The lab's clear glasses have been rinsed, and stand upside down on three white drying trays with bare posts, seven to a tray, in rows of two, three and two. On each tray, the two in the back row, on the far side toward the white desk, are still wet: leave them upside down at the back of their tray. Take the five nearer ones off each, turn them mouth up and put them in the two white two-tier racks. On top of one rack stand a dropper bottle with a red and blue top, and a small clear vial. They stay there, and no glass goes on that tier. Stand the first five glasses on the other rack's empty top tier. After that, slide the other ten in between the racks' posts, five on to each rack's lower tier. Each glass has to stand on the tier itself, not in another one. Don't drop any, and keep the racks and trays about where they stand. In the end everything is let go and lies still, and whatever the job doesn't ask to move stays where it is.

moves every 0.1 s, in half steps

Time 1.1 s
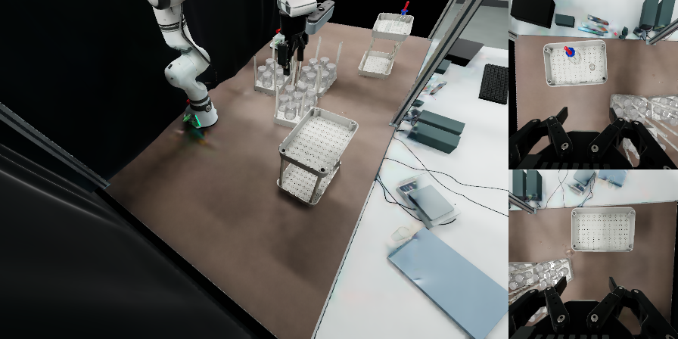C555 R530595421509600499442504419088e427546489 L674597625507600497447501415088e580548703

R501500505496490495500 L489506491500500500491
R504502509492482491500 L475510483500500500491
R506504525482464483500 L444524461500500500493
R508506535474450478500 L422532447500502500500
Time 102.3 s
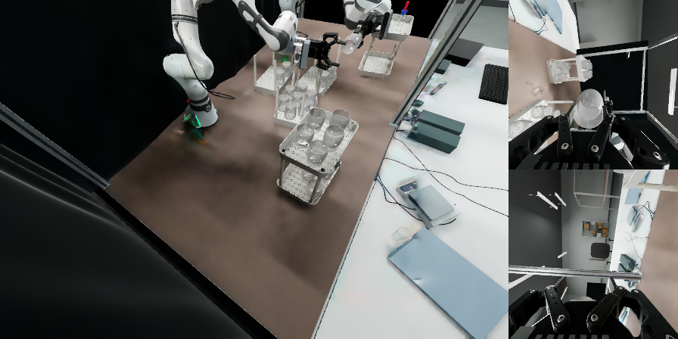C555 R598618487588502452495600496088e444559534 L616617512440508420490401498061e617587673

R533474547512492488500 L561484431495482525490
R522484529507496492500 L532488433497488517490
R507496511e503508511 L499490446498494508490
R504500509 L492490458
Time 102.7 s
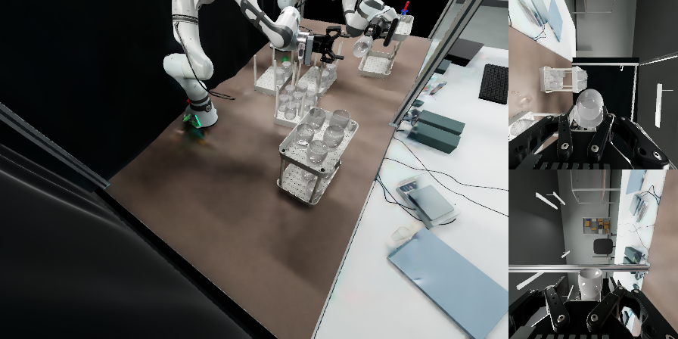C555 R602614492589500455500600500088e445559535 L621616500446501416500400500061e615597664

R501504503 L496492484
R501502503 L505496496
L506496501
R500504504 L502496501
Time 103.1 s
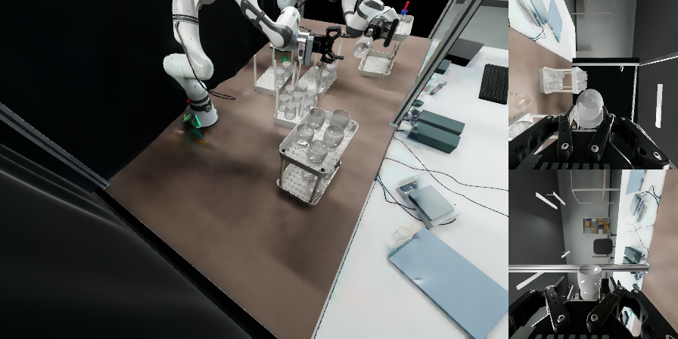C555 R602614492589500455500600500088e445560536 L621616498446501416499400499061e614598663

L500494500
L500494500
hold
hold
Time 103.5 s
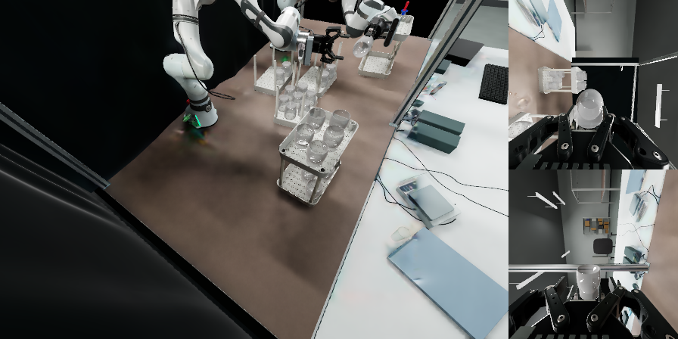C555 R602615493589500455500600500088e445560536 L621615498446500416500400500061e614598663

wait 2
R513500494
R529498487
R557498473
R575496470
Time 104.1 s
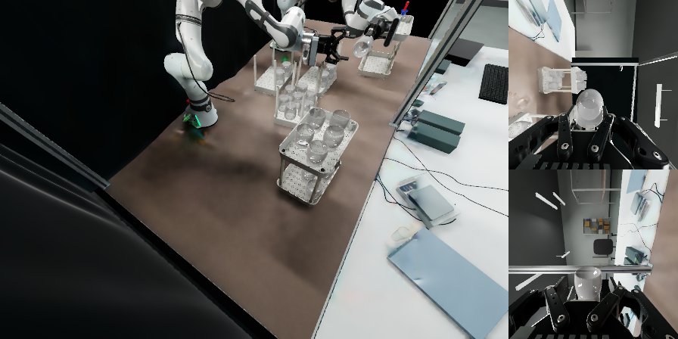C555 R609614489589500454500600500088e451563536 L621615498446500416500400500061e614598663

R565498476
R549498484
R521498496500498500460
R508498498500498500460
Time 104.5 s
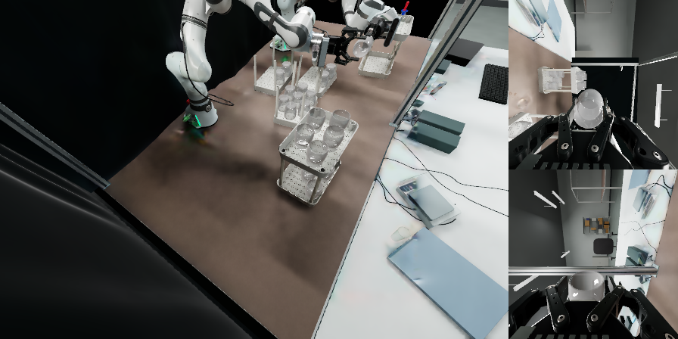C555 R617614486589500455500600500081e459568535 L621615498446500416500400500061e614598663

R500500500500500500460
R502498501500500500460
R500500500500500500460
R500498500500500500460
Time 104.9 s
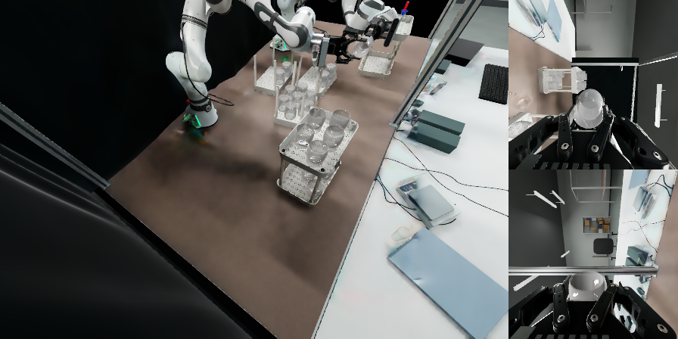C555 R617614486589500455500600500069e459568535 L621615498446500416500400500061e614598663

R500500500500500500460 L500500500500500500519
L501500503500500500519
R488500500 L508500514500500500519
R473498498 L517504526500500500512
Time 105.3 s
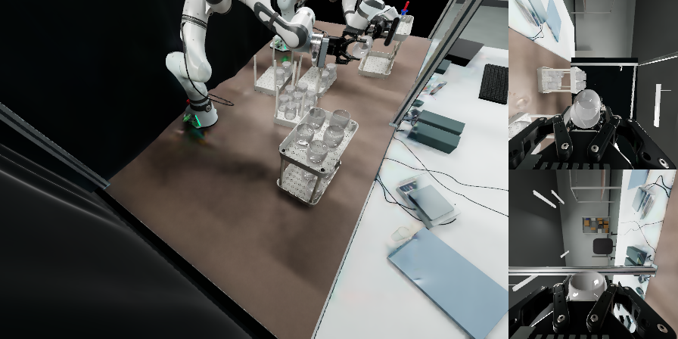C555 R616615486589501455499600500069e457567536 L622614499446500416500400500078e615597664

R443502487495504504490 L535508555
R420508479492508509490e444472516 L545506577
R404524454484516519490e446482529 L553506591
R403534441476522525490 L550506589
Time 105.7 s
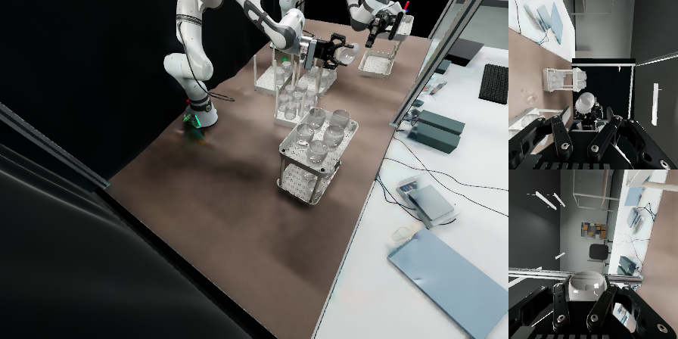C555 R600619479585506448488599492069e448563538 L632614514446499416500400501079e621591675

R401544428473524531490 L534510561
R398544429470520531490 L519508539
R397544431469514533490 L504508514
R397546431468510535490 L500508504
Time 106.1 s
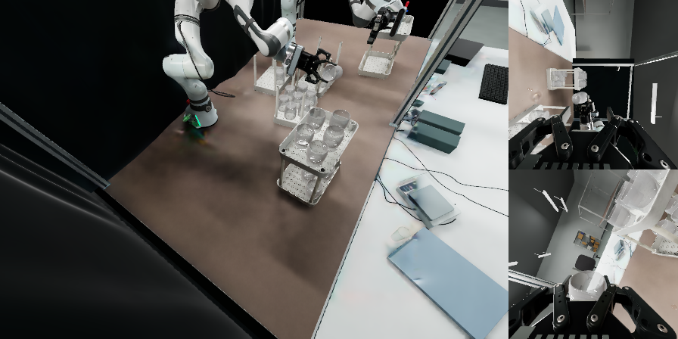C555 R579630464576513436462589473069e442565545 L636614521445499416500400501079e623588682

R400550433468504539490 L499508502
R402548434469498542490 L502508501
R406552431475494543490 L502506501
R407554429477492544490
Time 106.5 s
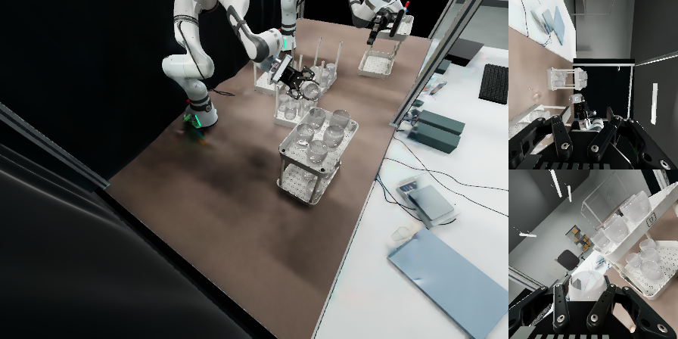C555 R559642450571522433438565456069e440565547 L636615522446500416500400500079e623588682

R414560429479490543490
R419562425482492543490
R425566422481494537490
R430568418481496533490
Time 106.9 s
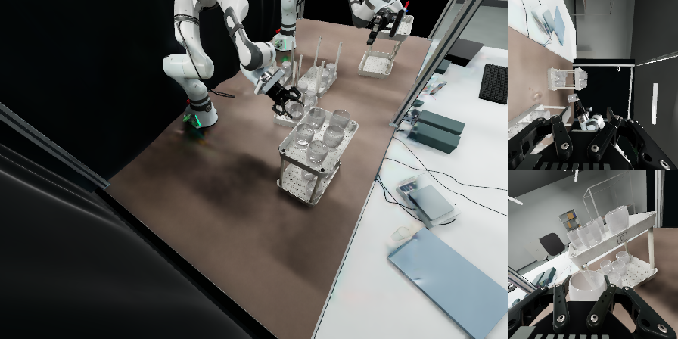C555 R541656433565534432424536445069e444562540 L636615522446500416500400500079e623588682

R434572418477498524490e544494452
R437572417473498519490e558504453
R438570411466500510490
R440572409462500506490
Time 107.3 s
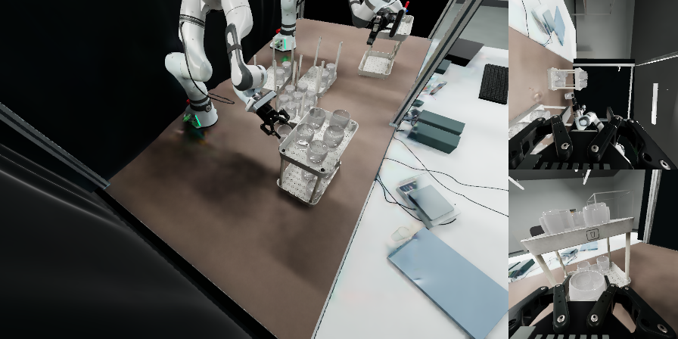C555 R527670415561527426421514440069e457566533 L636615522446500416500400500079e623588682

R454564427461498503490
R461556440468496500490
R479528460478498499490
R487516471487500499490e538560506
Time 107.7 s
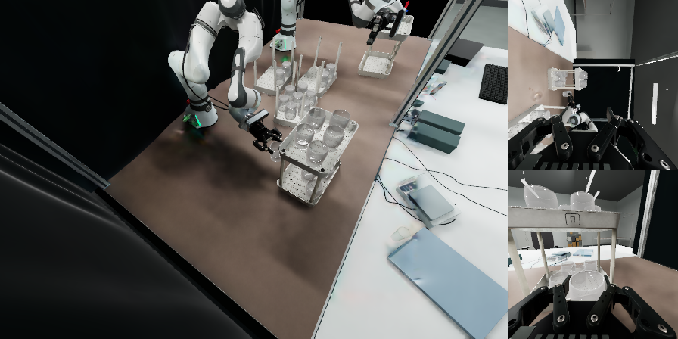C555 R519681404562512423422500437069e474585535 L636615522446500416500400500079e623588682

R499502490494500499490e513528510
hold
R499496502
R501492498
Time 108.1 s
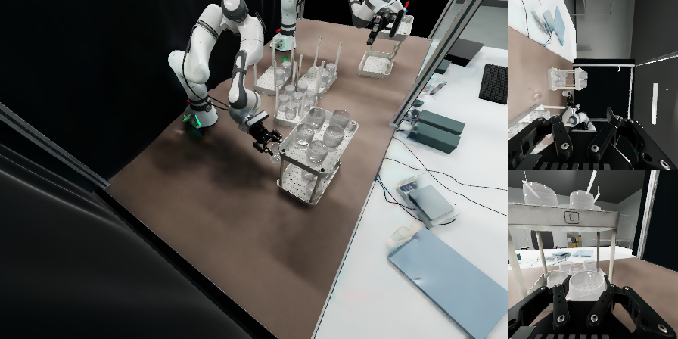C555 R519681403562511423422500437069e475588536 L636615522446500416500400500079e623588682

R501494498
hold
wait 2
R509498489
R518498478
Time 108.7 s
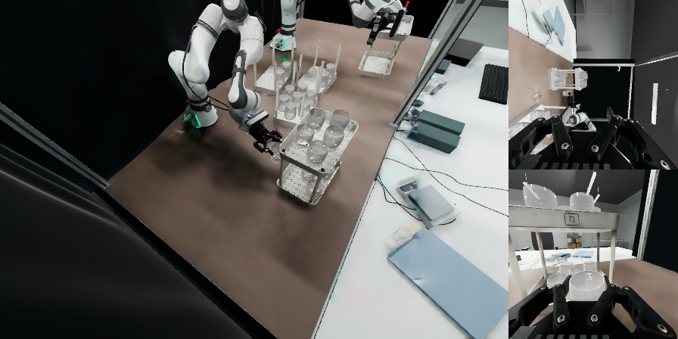C555 R520680402563510423422500437069e476588535 L636615522446500416500400500079e623588682

R540500451
R552504431
R561506422e544546456
R559506426e540550459
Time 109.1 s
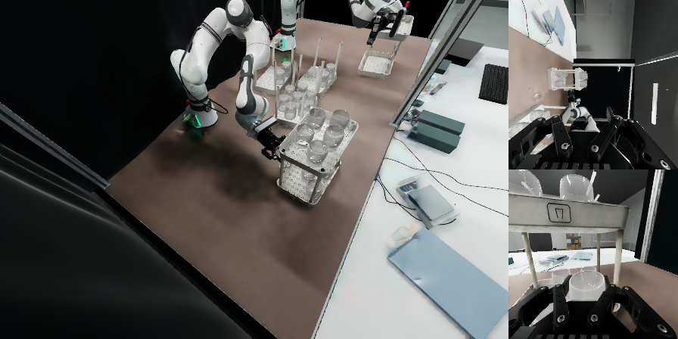C555 R530680389562510422422499437069e482593527 L636615522446500416500400500079e623588682

R547514447
R535518460
R513532478
R506542490
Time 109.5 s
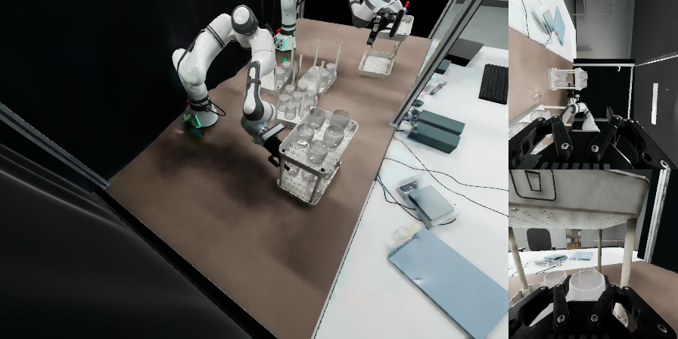C555 R536684382562511423422500437069e487600522 L636615522446500416500400500079e623588682

R502550501e515554506
R502546501e513558510
R501540498
R501536498
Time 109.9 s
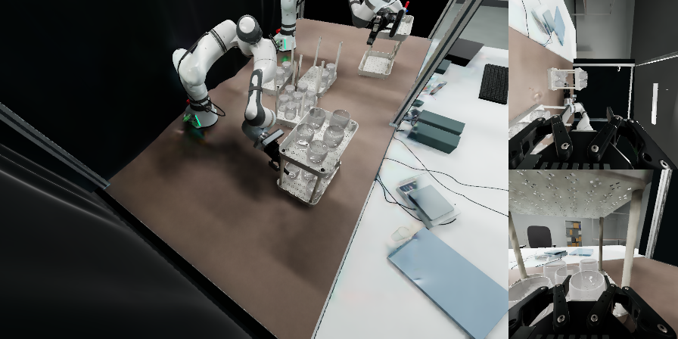C555 R536693383563511423422499437069e489609523 L636615522446500416500400500079e623588682

R501516494
R501506494
R499502497500502500514
R500504500500502500512
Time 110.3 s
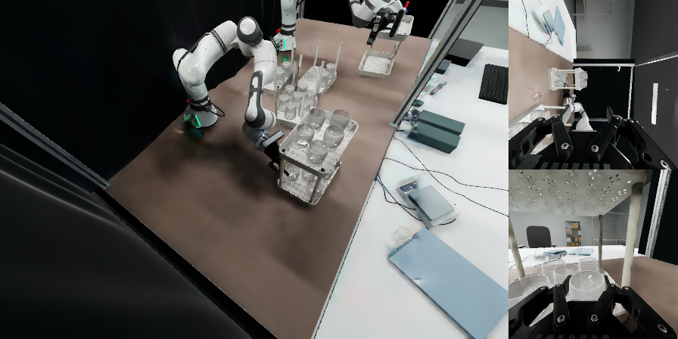C555 R536694382562510422422500437072e490610522 L636615522446500416500400500079e623588682

R500504500500500500512
R500506500502500501506e501510505
R498506499
hold
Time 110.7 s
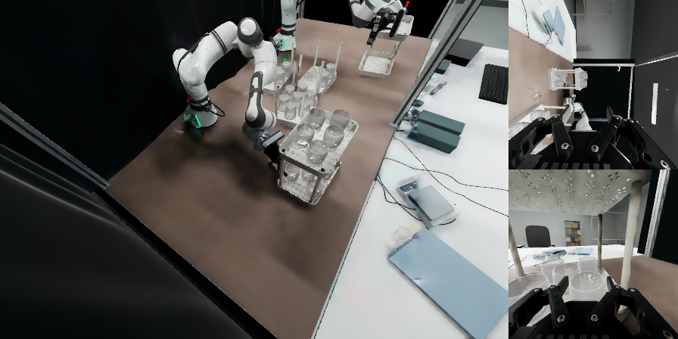C555 R536694382562511422422500437081e490611522 L636615522446500416500400500079e623588682

hold
hold
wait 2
R491494511 L495496501504498509509
R482488522 L488492505507494516509
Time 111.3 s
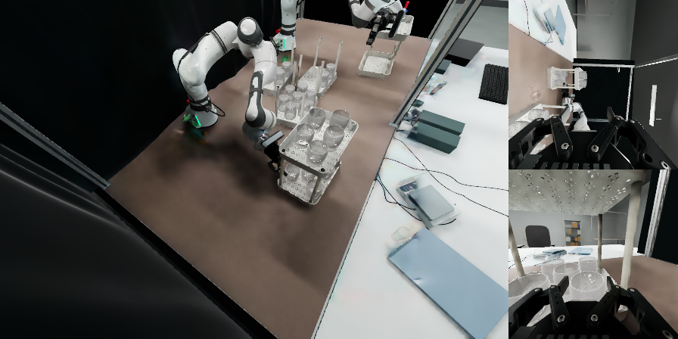C555 R535694383562511422422500438081e489610524 L635615522447499415504400498085e623587683

R461474551 L470484512514490531507
R446464573 L457478519519486546500
R437450572497506482500e457478586 L445476526523482555500
R440440560497514466500e456488579 L444474528525480561500
